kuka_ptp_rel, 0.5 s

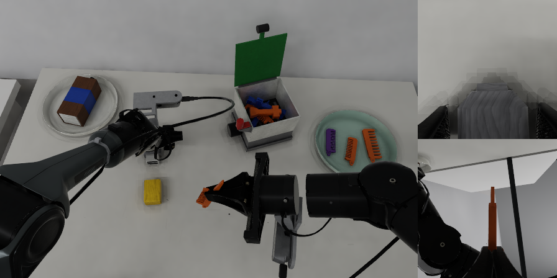R joints 25 94 -61 84 53 76, 277 36 199, 7 94 -35, -98 13 14, 4. L joints -24 121 -80 28 30 -52, 467 191 15, 43 7 -90, 15 -99 -1, 60. Camera 89 31 688, 50 4 -86, 7 -100 0

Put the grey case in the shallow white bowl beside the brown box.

R: GRIP(0.0)
L: PTP_REL {A1 0.03, A2 0.14, A3 -0.04, A4 -0.10, A5 0.00, A6 0.03}
L: GRIP(20.0)
